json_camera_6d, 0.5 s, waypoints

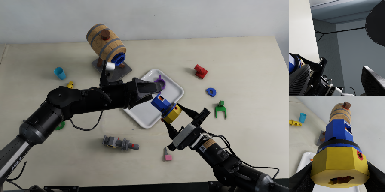R 92 59 668, -59 -61 53, 66 -74 -12, 62. L 17 -11 552, 94 -14 30, 26 -27 -93, 72. Camera 857, 0 -44 -90
{"right": {"position": [0.092, 0.059, 0.668], "rotation": [-0.465, -0.276, -0.841, 0.662, -0.739, -0.123], "gripper": 0.062}, "left": {"position": [0.017, -0.011, 0.552], "rotation": [-0.207, -0.954, 0.218, 0.257, -0.268, -0.929], "gripper": 0.072}}

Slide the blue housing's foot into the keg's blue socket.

{"right": {"position": [0.056, 0.034, 0.724], "rotation": [-0.580, -0.313, -0.752, 0.644, -0.742, -0.187], "gripper": 0.049}, "left": {"position": [0.019, -0.015, 0.549], "rotation": [-0.209, -0.957, 0.202, 0.251, -0.253, -0.935], "gripper": 0.073}}
